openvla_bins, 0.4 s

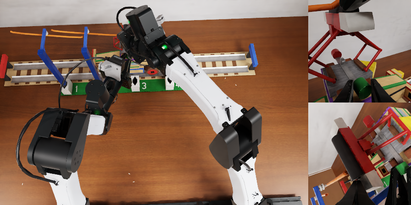R -88 -190 783, -48 -30 82, 46 71 53, 0. L -90 -149 853, 42 -85 31, 91 38 -16, 20. Camera 899, 0 -37 -93

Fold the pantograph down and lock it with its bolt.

131 131 135 125 133 129 0 132 131 127 127 130 133 36
